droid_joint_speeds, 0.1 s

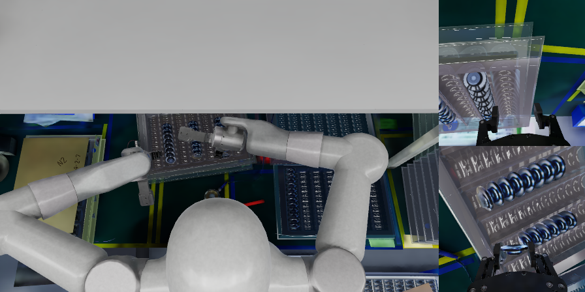R joints 85 19 -102 -94 71 66 0, 428 15 111, 25 13 -96, 96 -19 23, 39. L joints -103 63 126 -121 40 -10 -57, 395 255 125, 40 5 -91, -13 99 0, 52. Camera 36 4 1222, 33 0 -94, -1 -100 -1

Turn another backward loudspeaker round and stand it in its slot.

[0.15, 0.00, -0.25, -0.07, 2.19, -2.28, -2.25, 0.66, 0.00, 0.00, 0.00, 0.00, 0.00, 0.00, 0.00, 0.26]
